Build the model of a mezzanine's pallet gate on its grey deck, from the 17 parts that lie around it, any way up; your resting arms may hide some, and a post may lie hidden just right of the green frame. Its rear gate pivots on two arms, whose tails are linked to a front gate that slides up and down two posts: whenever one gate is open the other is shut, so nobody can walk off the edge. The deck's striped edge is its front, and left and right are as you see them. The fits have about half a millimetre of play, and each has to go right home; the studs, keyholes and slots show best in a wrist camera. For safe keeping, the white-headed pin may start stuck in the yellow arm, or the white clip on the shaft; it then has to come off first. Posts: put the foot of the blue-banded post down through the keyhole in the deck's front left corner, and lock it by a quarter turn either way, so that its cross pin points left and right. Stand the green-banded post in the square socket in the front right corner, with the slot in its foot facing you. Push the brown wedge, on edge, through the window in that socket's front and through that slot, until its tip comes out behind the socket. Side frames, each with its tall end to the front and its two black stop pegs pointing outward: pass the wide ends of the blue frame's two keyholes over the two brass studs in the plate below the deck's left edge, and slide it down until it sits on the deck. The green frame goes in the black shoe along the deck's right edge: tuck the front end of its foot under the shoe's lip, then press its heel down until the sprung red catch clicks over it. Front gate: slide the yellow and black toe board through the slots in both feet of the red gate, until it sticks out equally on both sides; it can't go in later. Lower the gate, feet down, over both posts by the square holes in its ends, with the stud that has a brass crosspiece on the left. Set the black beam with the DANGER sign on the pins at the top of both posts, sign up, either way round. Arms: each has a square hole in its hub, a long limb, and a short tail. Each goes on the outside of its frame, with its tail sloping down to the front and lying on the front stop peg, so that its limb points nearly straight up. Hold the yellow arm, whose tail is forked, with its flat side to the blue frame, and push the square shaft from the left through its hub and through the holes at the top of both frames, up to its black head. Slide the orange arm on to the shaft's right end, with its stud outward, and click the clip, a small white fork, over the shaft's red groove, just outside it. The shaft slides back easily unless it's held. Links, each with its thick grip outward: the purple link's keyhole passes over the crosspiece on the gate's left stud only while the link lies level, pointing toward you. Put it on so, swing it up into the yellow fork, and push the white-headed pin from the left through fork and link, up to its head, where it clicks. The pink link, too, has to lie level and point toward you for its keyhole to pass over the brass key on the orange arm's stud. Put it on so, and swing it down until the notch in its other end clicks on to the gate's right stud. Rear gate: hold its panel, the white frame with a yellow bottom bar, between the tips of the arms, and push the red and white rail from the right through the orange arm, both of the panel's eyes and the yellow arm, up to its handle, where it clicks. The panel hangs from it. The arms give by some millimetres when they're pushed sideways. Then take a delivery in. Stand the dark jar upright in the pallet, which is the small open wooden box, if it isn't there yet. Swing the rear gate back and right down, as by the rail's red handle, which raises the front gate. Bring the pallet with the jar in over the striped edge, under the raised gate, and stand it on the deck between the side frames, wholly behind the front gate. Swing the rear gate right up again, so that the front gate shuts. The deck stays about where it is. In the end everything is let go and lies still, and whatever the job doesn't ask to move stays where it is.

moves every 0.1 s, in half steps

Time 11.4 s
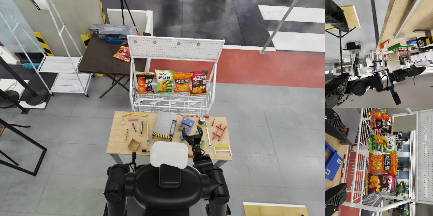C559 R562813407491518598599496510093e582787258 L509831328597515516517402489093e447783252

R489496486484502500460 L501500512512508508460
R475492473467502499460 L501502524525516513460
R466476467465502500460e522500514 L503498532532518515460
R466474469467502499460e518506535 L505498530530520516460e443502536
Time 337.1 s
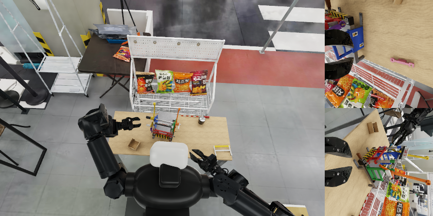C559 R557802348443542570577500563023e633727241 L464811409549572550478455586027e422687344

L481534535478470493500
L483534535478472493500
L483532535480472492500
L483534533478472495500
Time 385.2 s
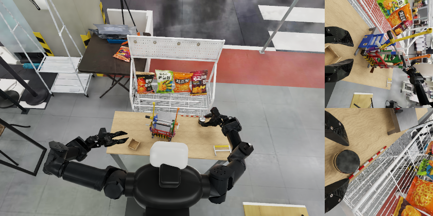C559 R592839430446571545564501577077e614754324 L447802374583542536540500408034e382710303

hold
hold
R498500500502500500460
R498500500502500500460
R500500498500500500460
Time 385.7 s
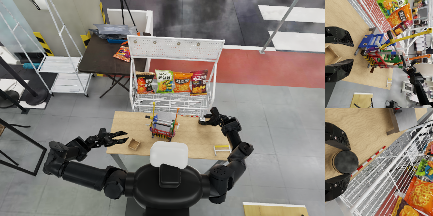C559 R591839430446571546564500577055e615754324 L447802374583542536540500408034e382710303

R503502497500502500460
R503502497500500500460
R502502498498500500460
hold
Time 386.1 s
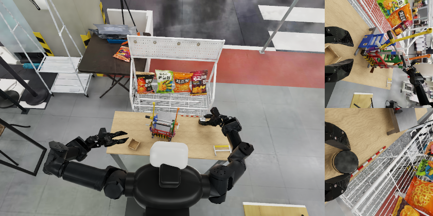C559 R592839430446571545564500577055e615754324 L447802374583542536540500408034e382710303

hold
hold
hold
R496468472
R491434445
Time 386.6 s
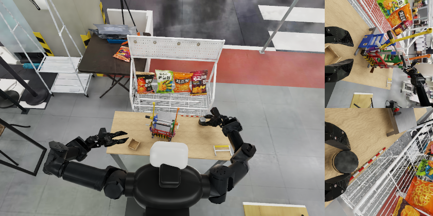C559 R592836426447572545565501576055e619752320 L447802374583542536540500408034e382710303

R478438431502496500490
R464462432502492502490
R459480429500492502490
R480488457
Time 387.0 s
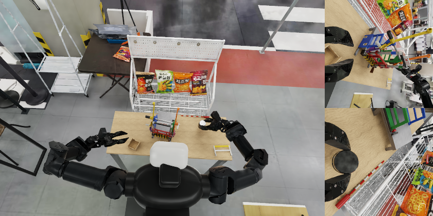C559 R587828414446571544563500578055e631745307 L447802374583542536540500408034e382710303

R475486461
R466482450
R459480438500496500490
R472488459
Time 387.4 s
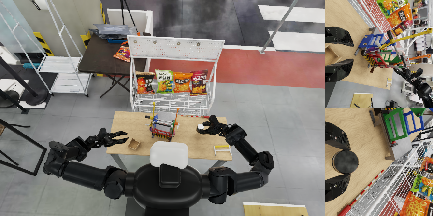C559 R582826405446571544563500578055e635741301 L447802374583542536540500408034e382710303

R469486462500496502490
R463484453500496502490
R454482441
R469488462
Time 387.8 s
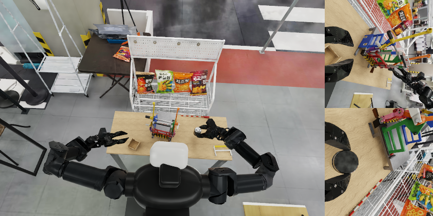C559 R575823397444571543561500579056e638737297 L447802374583542536540500408034e382710303

R467490462500496500490
R457488454
R444484443500496500490
R464490461
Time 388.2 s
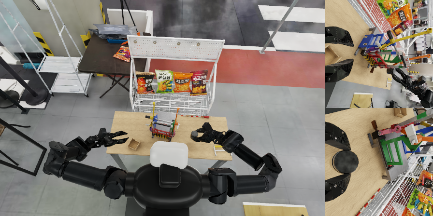C559 R568821388444571543560499580056e640734294 L447802374583542536540500408034e382710303

R463490465500496502490
R454490461500496500490
R437488449
R458490469
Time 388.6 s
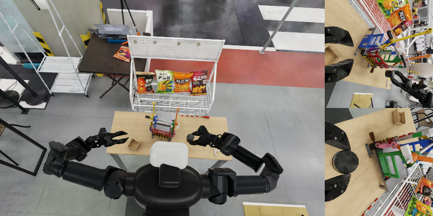C559 R559820381443571541558499581056e640733293 L447802374583542536540500408034e382710303

R458492471500496502490
R450492468
R431488456500494502490
R453490472
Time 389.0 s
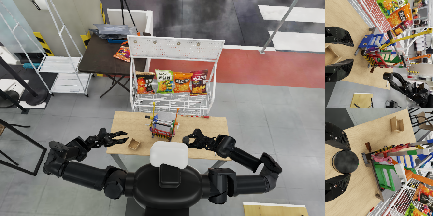C559 R550818375443571541557499582056e640734293 L447802374583542536540500408034e382710303

R452492478
R443494476500498500490
R421488467498494502490
R451490483
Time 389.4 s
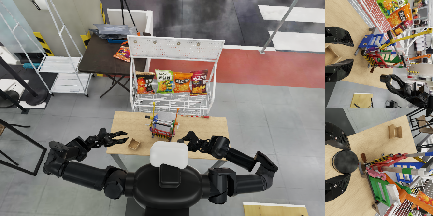C559 R538818369442572538555500584056e637740296 L447802374583542536540500408034e382710303

R450490487
R442492487502498502490
R419488479501494504490
R452492488
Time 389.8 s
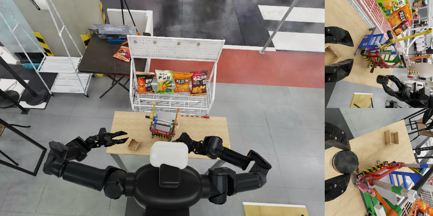C559 R527818366441572537554500584056e633747301 L447802374583542536540500408034e382710303

R449492491
R439496493502498500490
R417492488500494502490
R452492495
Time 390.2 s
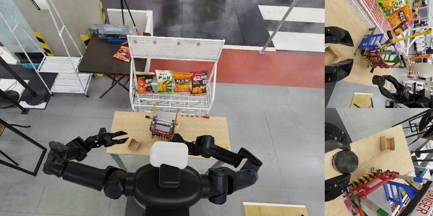C559 R515817364440572536552500586056e626754307 L447802374583542536540500408034e382710303

R453494501
R441500501502498502490
R419496496501494504490
R455498500
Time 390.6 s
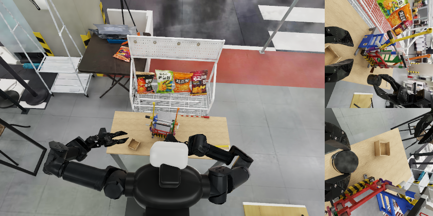C559 R504818363439571535550500587056e618761313 L447802374583542536540500408034e382710303

R454498504
R440502506
R420498500500496502490
R453498502
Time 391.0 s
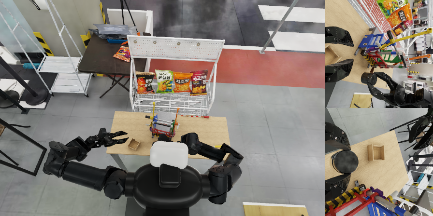C559 R492818364439571534549500587056e608766318 L447802374583542536540500408034e382710303

R457500508
R442504513500498500490
R422500508
R455500508
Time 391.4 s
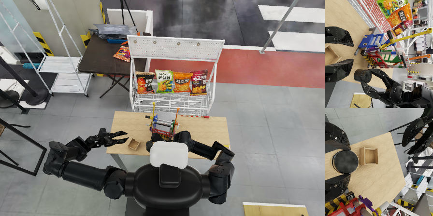C559 R482819365438571534548500588056e599769322 L447802374583542536540500408034e382710303

R455502510
R442504515500498500490
R425500513
R458500512
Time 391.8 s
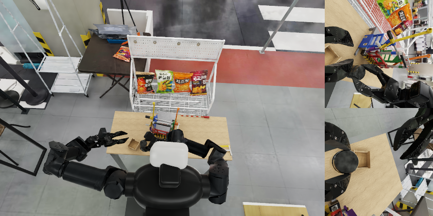C559 R470820367438571532546500589056e587771327 L447802374583542536540500408034e382710303

R458504514
R445506521502498500490
R434502517
R454502515
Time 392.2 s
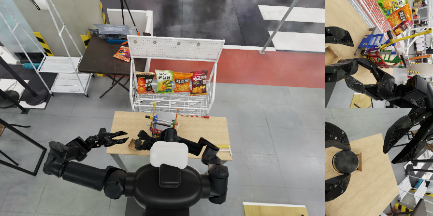C559 R460821370438571532545499589056e578770330 L447802374583542536540500408034e382710303

R466508514
R472512513
R474512512e483486516
R480508511e488484517
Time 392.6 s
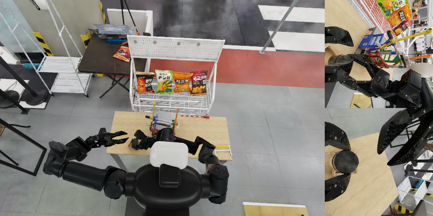C559 R455824372438571532545500589056e573769332 L447802374583542536540500408034e382710303

R484506512
R485504507
R485504506500498502490
R485502507
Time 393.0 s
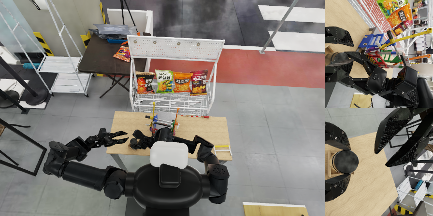C559 R452826373437571532545500589056e570768333 L447802374583542536540500408034e382710303

R488502509
R489500507
R493498504
R497496503e500490508
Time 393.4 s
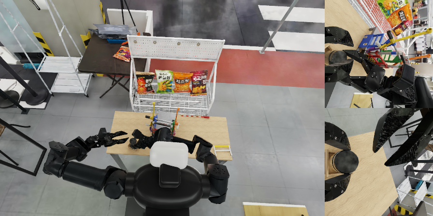C559 R450827374437571531545500589056e569768333 L447802374583542536540500408034e382710303

R496494501e500490508
R499496504
R501498504
R501498504
R499496504
R499496504
R498496502
R498496502
R498496502
R498496502
R498496502
R498496502
hold
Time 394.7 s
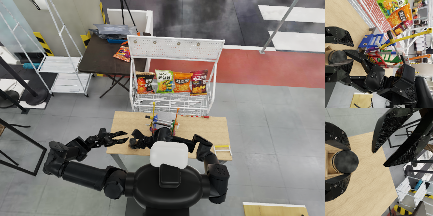C559 R450827374437571532545500589056e569767334 L447802374583542536540500408034e382710303

hold
R501502504
R500506508
R502510508
R501512504
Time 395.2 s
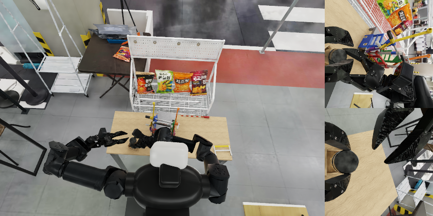C559 R450828375437571532545500589056e569767334 L447802374583542536540500408034e382710303

R500512500
R500514498
R499516496
R499518496e499494504
